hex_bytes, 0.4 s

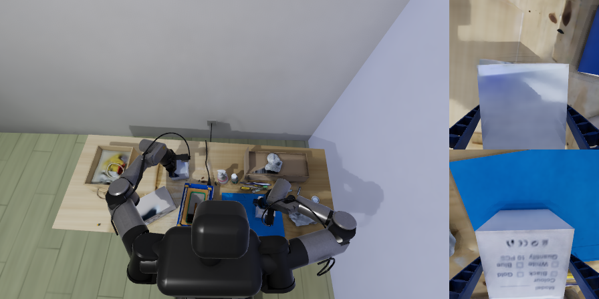R 245 1215 265, 0 100 1, -99 0 13, 101. L -263 1221 493, 26 97 4, 15 0 -99, 101. Camera 1299, 1 89 45, 100 -2 0

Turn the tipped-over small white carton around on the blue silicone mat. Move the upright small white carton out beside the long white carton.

7F07FC7F680280180A7727FA7FA8087ED80D801758
